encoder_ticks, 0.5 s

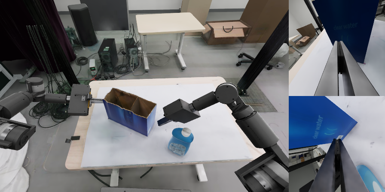R joints 139 -94 56 71 61 -85 -152, 486 -62 95, -3 72 -70, 25 -67 -70, 0. L joints -138 -79 108 -21 -100 79 127, 612 235 89, 18 -95 -27, -95 -10 -29, 0. Torso joints 456. Base. Head 2 48. Camera 149 3 655, 67 2 -74, 3 -100 0
3627,973,2684,2855,2737,1086,320,0,479,1154,3279,1805,911,2942,3491,0,456,0,0,2048,2069,2593

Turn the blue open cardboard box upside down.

3656,965,2632,2797,2765,1142,315,0,564,1167,3298,1640,905,2899,3422,0,456,0,0,2048,2069,2593
